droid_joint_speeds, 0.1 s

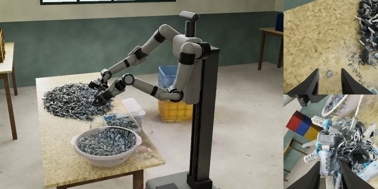R joints -32 39 -34 -60 52 28 -85, 481 -159 144, 3 99 -12, 62 -11 -78, 25. L joints -3 -5 -16 -110 -18 62 -30, 584 -6 174, 64 -47 -61, -54 -84 8, 27. Camera 919 1699 856, -32 -88 -34, -94 34 0

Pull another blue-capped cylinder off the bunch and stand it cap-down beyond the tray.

[0.00, 0.00, 0.00, 0.00, 0.00, 0.00, 0.00, 1.00, 0.76, 0.31, -0.03, -0.88, 0.31, -0.75, -0.23, 0.69]
